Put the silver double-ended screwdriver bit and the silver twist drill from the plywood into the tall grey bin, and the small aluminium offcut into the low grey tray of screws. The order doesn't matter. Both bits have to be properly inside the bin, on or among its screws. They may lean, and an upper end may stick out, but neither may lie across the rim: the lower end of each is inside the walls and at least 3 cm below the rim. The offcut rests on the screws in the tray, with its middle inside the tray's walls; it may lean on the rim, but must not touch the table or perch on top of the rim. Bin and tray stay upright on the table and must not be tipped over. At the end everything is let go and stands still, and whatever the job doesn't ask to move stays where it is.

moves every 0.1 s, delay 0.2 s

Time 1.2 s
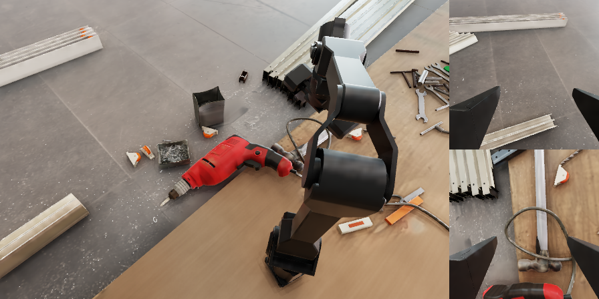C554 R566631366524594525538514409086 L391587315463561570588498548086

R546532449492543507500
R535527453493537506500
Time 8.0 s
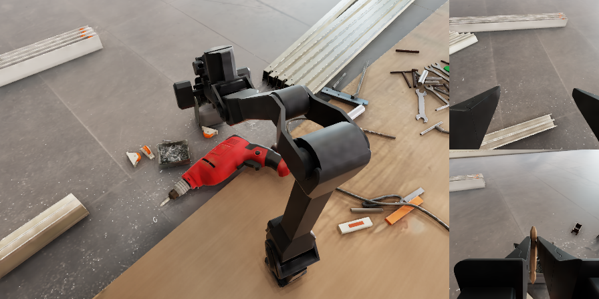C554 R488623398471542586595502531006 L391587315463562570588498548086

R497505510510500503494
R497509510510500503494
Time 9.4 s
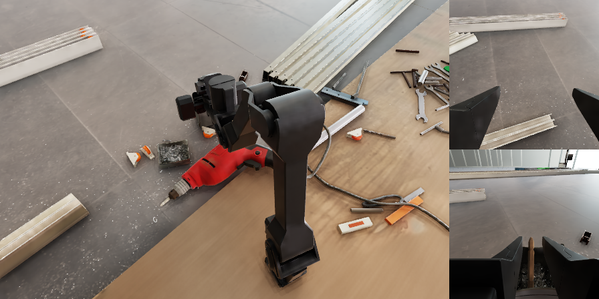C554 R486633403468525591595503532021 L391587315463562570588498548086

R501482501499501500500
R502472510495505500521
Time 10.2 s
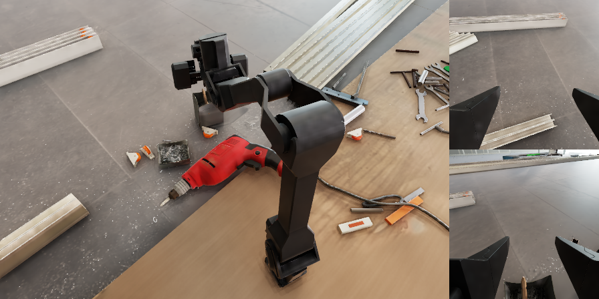C554 R488617412479537590598505520055 L391587315463562570588498548086

hold
hold
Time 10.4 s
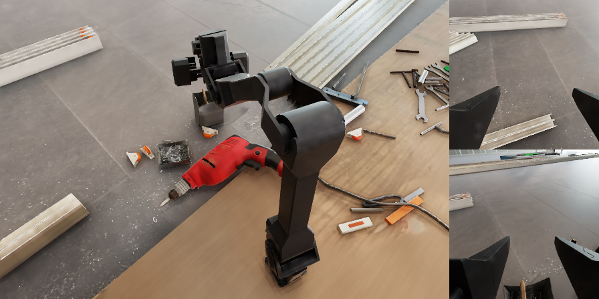C554 R488617412480537591598505520055 L391587315463562570588498548086

R500502502498500500500
R503506509496502500500
R505509518494504500500
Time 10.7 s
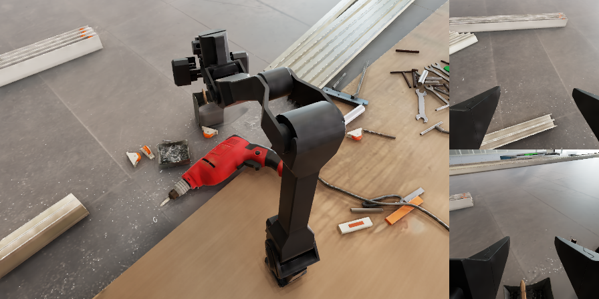C554 R488617412480538590598505520055 L391587315463562570588498548086

R509514527492507500500
R512518532489509500500
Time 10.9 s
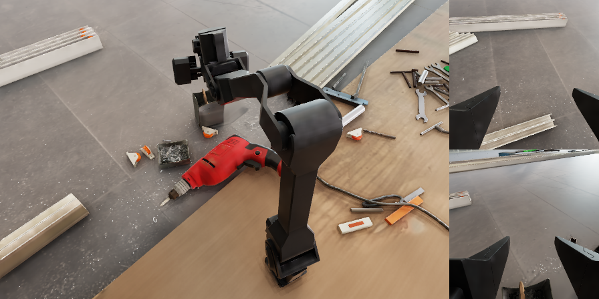C554 R488619415482541589598506517055 L391587315463562570588498548086

R516523535487511500500
R520527536486512500500
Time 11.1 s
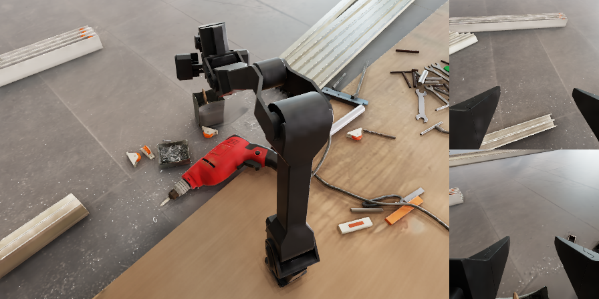C554 R491623421487548587599507511055 L391587315463562570588498548086

R523530535485513499500
R526532532485513499500
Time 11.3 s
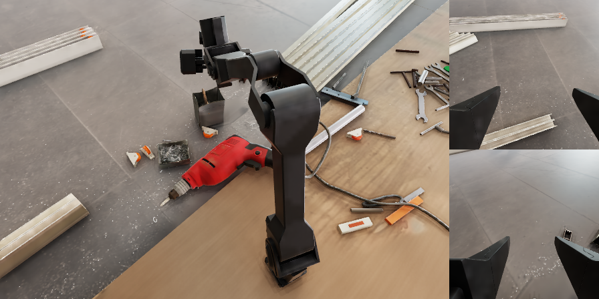C554 R495629428494556582600508502055 L391587315463562570588498548086

R528532528486514499500
R528533523487513500500
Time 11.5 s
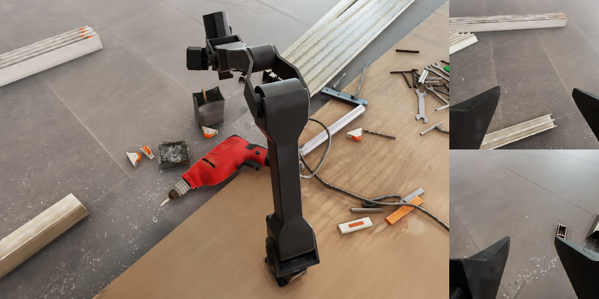C554 R500636434502565576599506492055 L391587315463562570588498548086

R528531518488512500500
R526527513489511499500
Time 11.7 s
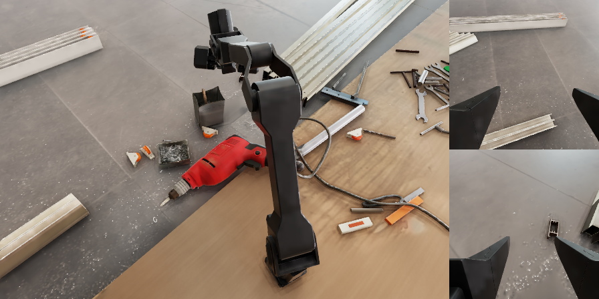C554 R506643439509572569598505482055 L391587315463562570588498548086

R522523508491510499500
R517517505494507499500
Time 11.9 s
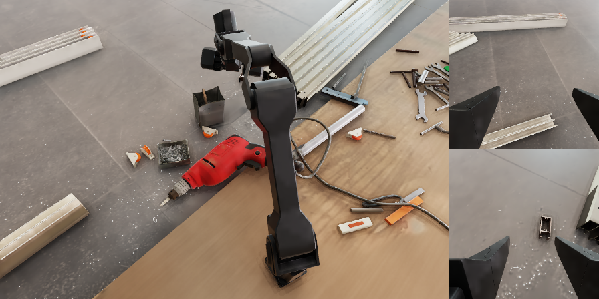C554 R512649441514577562597503474055 L391587315463562570588498548086

R510510503496504500500
R505504501
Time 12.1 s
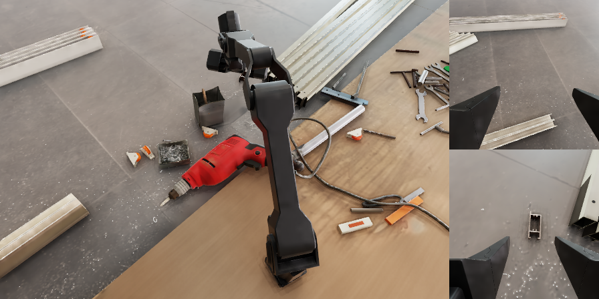C554 R516653442518580557595501468055 L391587315463562570588498548086

hold
hold
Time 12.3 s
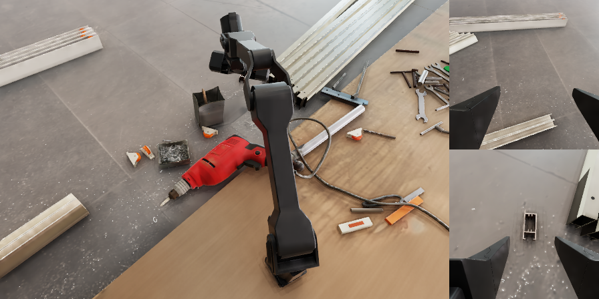C554 R517654442519581556594500467055 L391587315463562570588498548086

hold
hold
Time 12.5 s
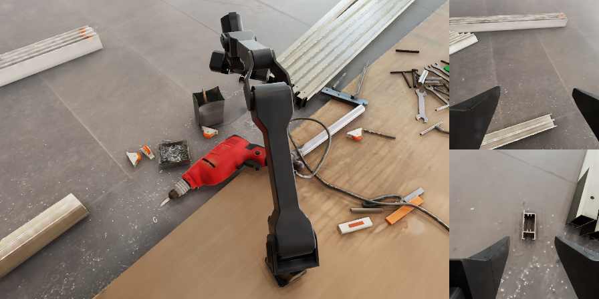C554 R517654442519581556594500467055 L391587315463562570588498548086

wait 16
R500503503502501499489
R499505506504503498489
R500507510505504498493
R501509511505504499493
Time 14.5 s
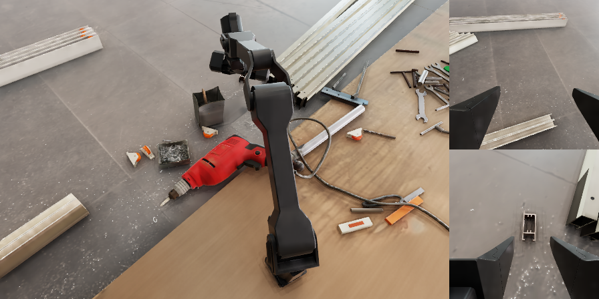C554 R517655444521579558594500466043 L391587315463562570588498548086

R501507507503502500500
R502507506
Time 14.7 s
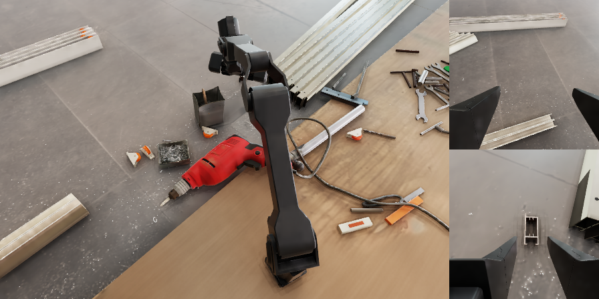C554 R517657446523577559593500463036 L391587315463562570588498548086

R503507508
R503508508
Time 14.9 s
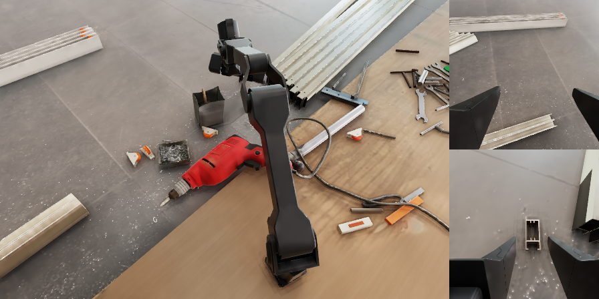C554 R517658447524576560593501463037 L391587315463562570588498548086

R503506507
R501504504500500499494
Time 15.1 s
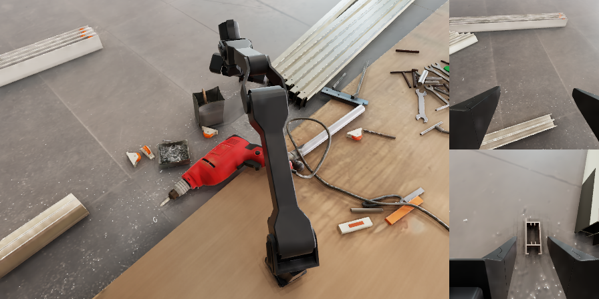C554 R518660448524576560593501462037 L391587315463562570588498548086

R500503503500500499494
R499501502500500500488
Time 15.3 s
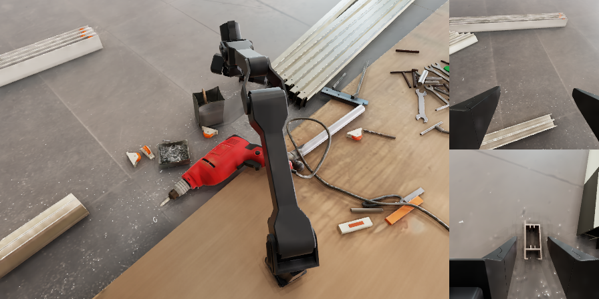C554 R518661449524576560593501462031 L391587315463562570588498548086

R500499501500500500489
R500498500501500500489
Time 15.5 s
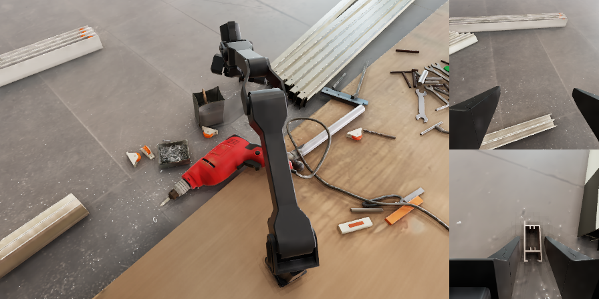C554 R518661450524576560593500462021 L391587315463562570588498548086

R500500500500500500491
R497491495500499500482
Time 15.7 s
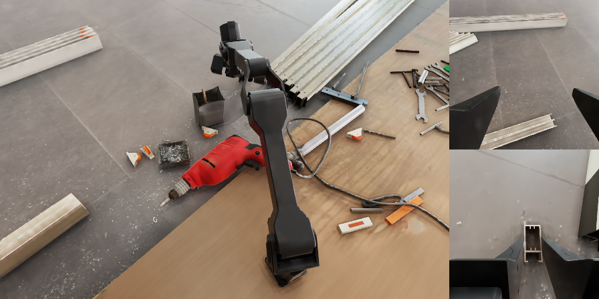C554 R518661450524576560593500462018 L391587315463562570588498548086

R495480491500498500484
R487470481500492499485
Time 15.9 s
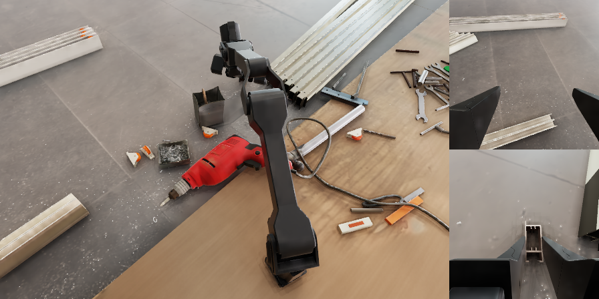C554 R518660449524576560593500462016 L391587315463562570588498548086

R481464475499486499485
R475461471499483499485
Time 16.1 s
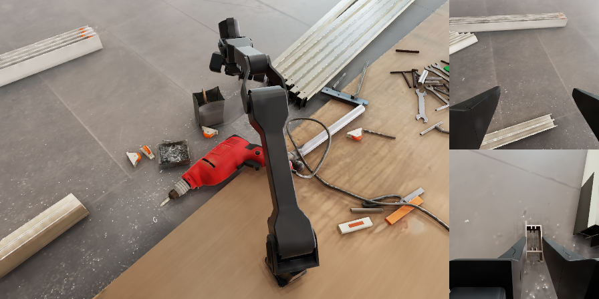C554 R516654446522576561594500466016 L391587315463562570588498548086

R475459471499483499490
R476460470499483499490
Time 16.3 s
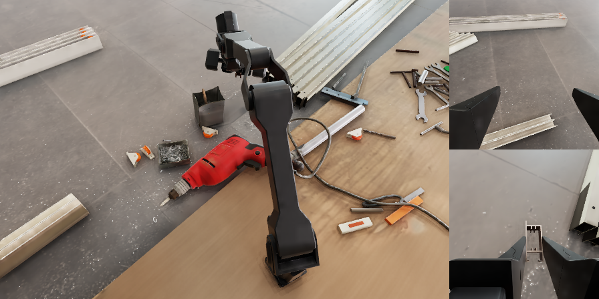C554 R511646441514577562597500478016 L391587315463562570588498548086

R476460470499483499490
R477460470498484499490
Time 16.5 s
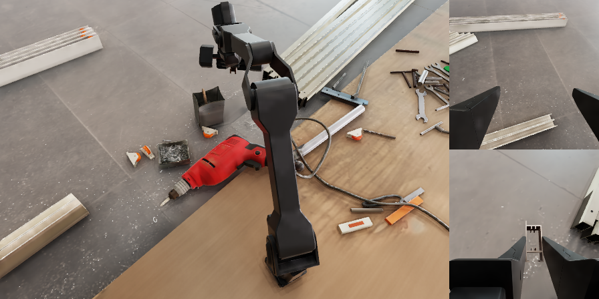C554 R506638435508577563599499489016 L391587315463562570588498548086

R476460470498483499490
R480465475499486499490
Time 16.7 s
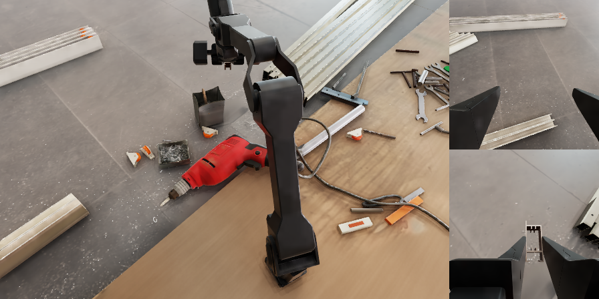C554 R501630429501578563600499501016 L391587315463562570588498548086

R483471479500488499490
R491485489500494500490
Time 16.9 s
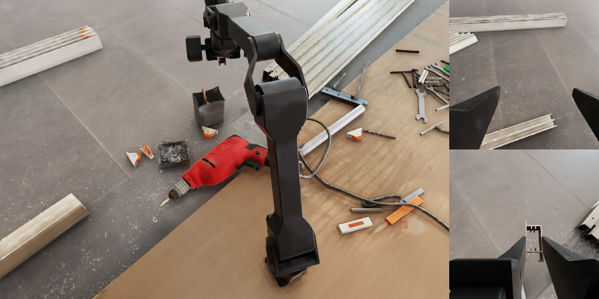C554 R496622424494578562599498512016 L391587315463562570588498548086

R497495496
hold
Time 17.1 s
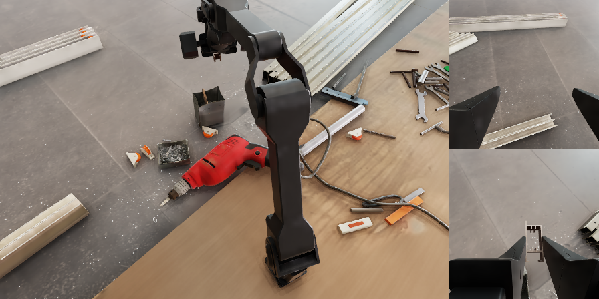C554 R493618421491578561598498517016 L391587315463562570588498548086

hold
hold
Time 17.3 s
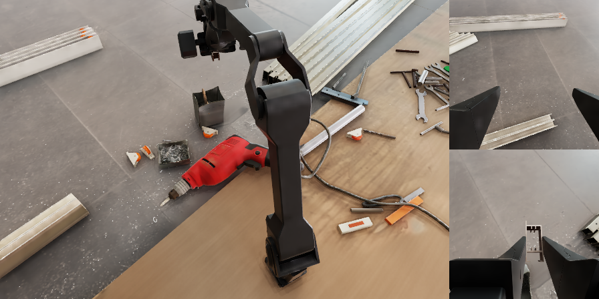C554 R494618421491579561599499517016 L391587315463562570588498548086

hold
R499502498500499499490
R492504493500496500490
R484509485499493500490
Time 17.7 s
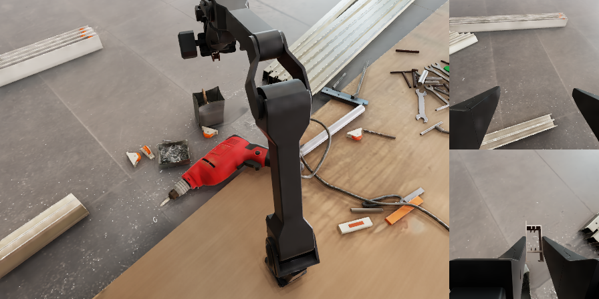C554 R494618421491579561599498517016 L391587315463562570588498548086

R477514476499490499490
R472519468499487499490
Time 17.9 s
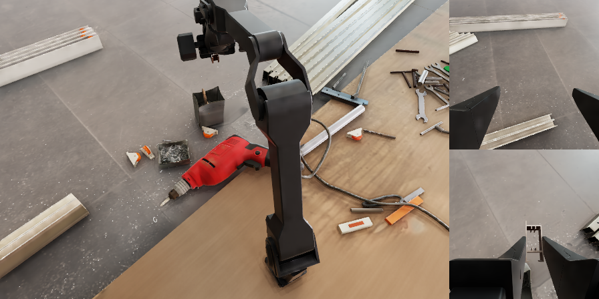C554 R491620419488579560598498521016 L391587315463562570588498548086

R470521462499485499490
R470525455498483499490
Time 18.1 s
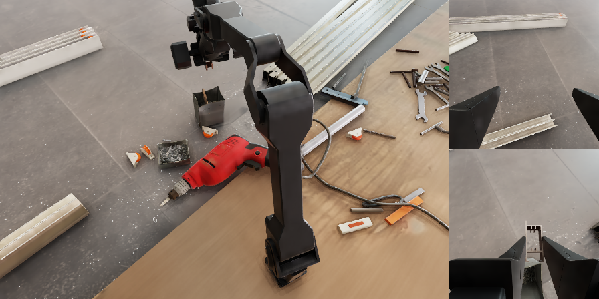C554 R485623412484579559596498529016 L391587315463562570588498548086

R471527449498482499490
R474528445499482500490
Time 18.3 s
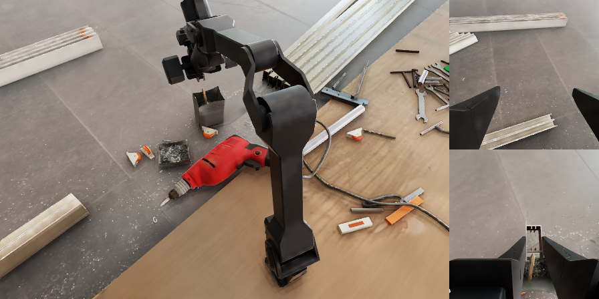C554 R479628403478580555592498540016 L391587315463562570588498548086

R478528444499482500490
R483527444499483499490
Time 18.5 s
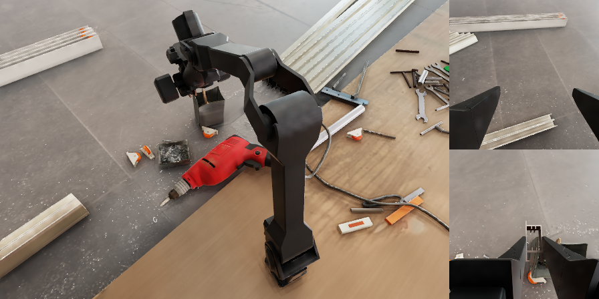C554 R473633392471581551586498552016 L391587315463562570588498548086

R488525447499484499490
R492523452499486500490
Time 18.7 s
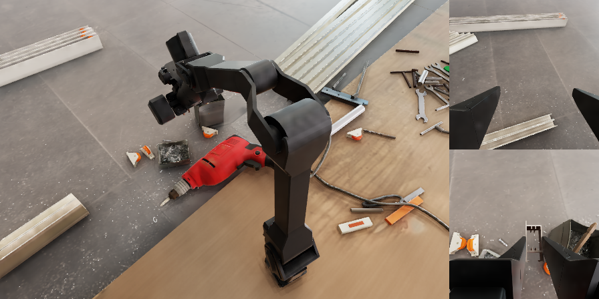C554 R470638381465581546579499561016 L391587315463562570588498548086

R496520460499488500490
R498514470500491500490
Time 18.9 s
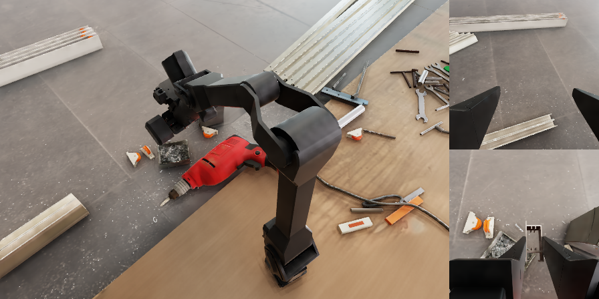C554 R468643371461582542572499569016 L391587315463562570588498548086

R499508482500494500490
R499503492
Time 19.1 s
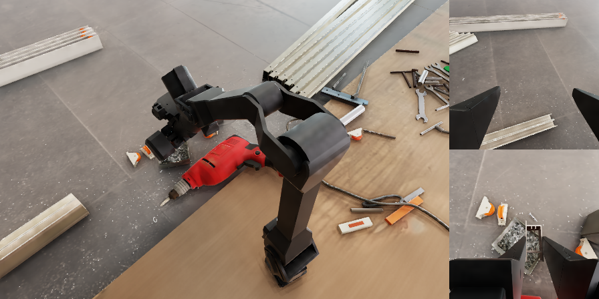C554 R467646364458582539567499574016 L391587315463562570588498548086

hold
hold
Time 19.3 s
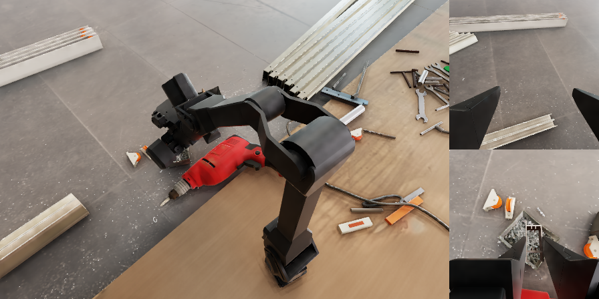C554 R467647362457582538566500575016 L391587315463562570588498548086

hold
hold
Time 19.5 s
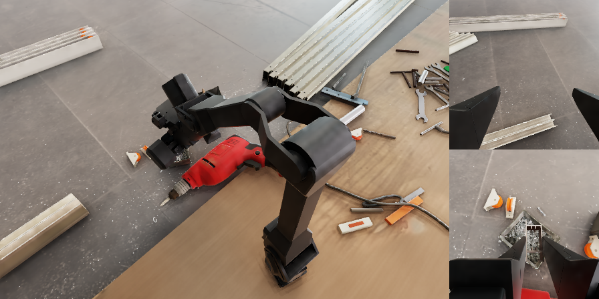C554 R467647362457582538566500575016 L391587315463562570588498548086

R498505502
R496511504
R495513504
R496508502
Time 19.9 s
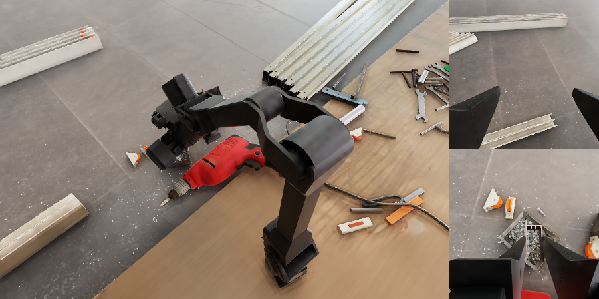C554 R466648363457582538566500575016 L391587315463562570588498548086

R497509502
R498512503
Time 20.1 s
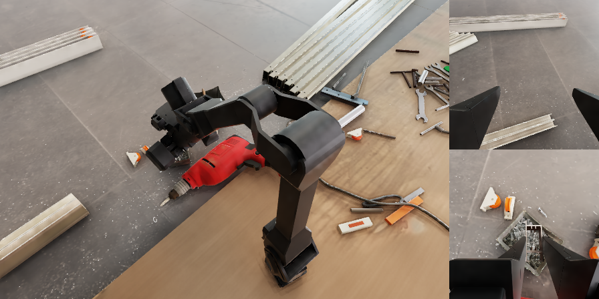C554 R465650363457582538565500576016 L391587315463562570588498548086

R498512503
R499511501
